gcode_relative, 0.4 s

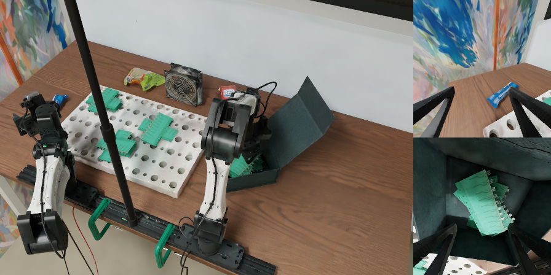R 340 -227 79, 5 -3 -100, -62 -78 -1, 86. L 121 445 207, 36 93 -6, 93 -36 -6, 91. Camera -445 -429 1050, 61 26 -75, 40 -92 1

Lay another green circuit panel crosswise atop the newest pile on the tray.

T1 G91 G1 X-0.6 Y0.0 Z-0.4 A-0.1 B0.2 C-0.1 S85.4
T2 G91 G1 X0.0 Y0.0 Z0.0 A0.0 B0.0 C0.0 S90.8
